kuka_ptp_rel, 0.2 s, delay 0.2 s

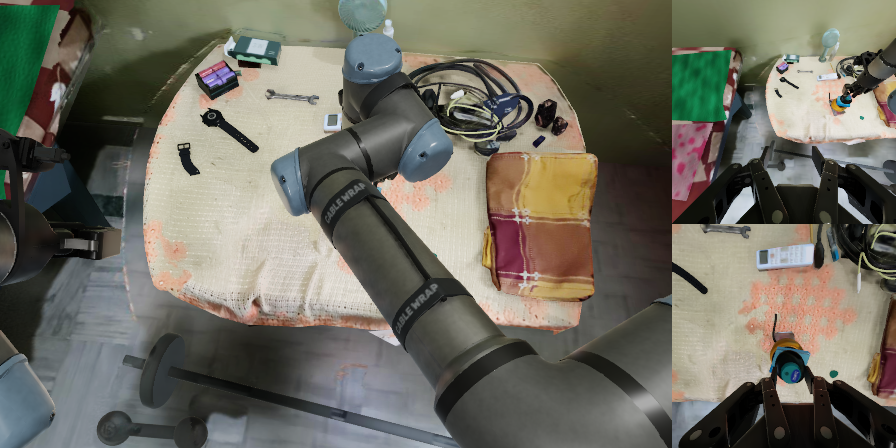R joints -57 -119 -79 -72 90 29, 639 9 144, 0 0 -100, 7 -100 0, 46. L joints -44 -54 -109 -85 71 43, 376 322 420, 48 2 -88, 0 -100 -2, 68. Camera 149 11 948, 45 4 -89, 9 -100 0

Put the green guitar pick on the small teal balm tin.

R: PTP_REL {A1 -0.61, A2 1.38, A3 -0.49, A4 -1.15, A5 0.10, A6 4.06}
R: GRIP(45.9)
L: GRIP(67.6)
